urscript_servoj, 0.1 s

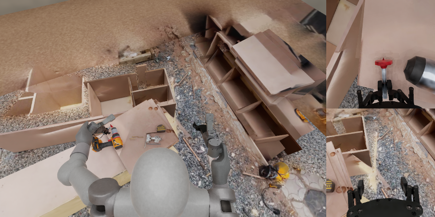R joints -8 18 1 -126 25 60 -8, 472 -232 271, 82 9 -56, 12 -99 2, 70. L joints -42 47 62 -43 -21 18 -36, 498 468 19, 39 -8 -92, -64 -74 -20, 9. Camera -3 8 1272, 50 1 -87, 5 -100 1
servoj([-0.1342, 0.3158, 0.0217, -2.1935, 0.4385, 1.0520, -0.1397]) # right
rq_move(0) # right
servoj([-0.7335, 0.8129, 1.0852, -0.7478, -0.3673, 0.3090, -0.6337]) # left
rq_move(221) # left

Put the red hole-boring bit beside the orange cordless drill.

servoj([-0.7315, 0.7850, 1.0908, -0.7019, -0.3596, 0.2881, -0.6251]) # left
rq_move(255) # left
